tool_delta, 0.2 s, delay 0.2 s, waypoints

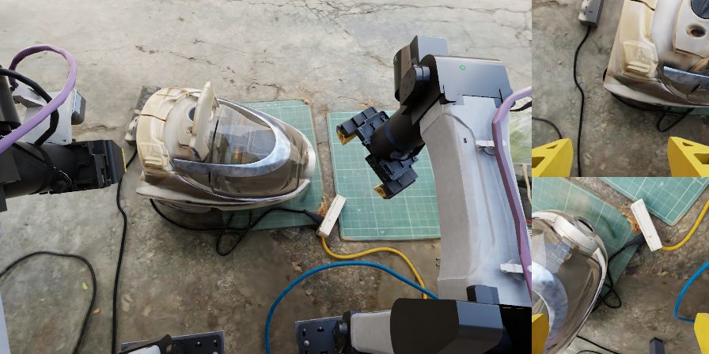R 179 492 222, -12 99 8, 53 13 -84, 92. L -265 411 183, -5 89 44, 99 0 12, 57. Camera 823, 0 93 37, 100 0 0

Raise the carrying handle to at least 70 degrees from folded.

done
